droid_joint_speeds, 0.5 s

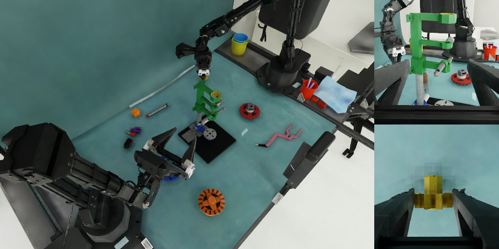R joints -44 12 25 0 55 1, 247 -214 42, -2 -2 -100, 70 -71 0, 38. L joints -40 -14 77 -53 -84 22, -29 174 218, 24 -96 17, -97 -24 0, 62. Camera -332 450 824, 43 -42 -80, -69 -72 0

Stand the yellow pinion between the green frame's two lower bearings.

[0.34, -0.51, 0.13, -0.11, 0.42, -0.19, 0.63, 0.00, 0.00, 0.00, 0.00, 0.00, 0.00, 0.06]
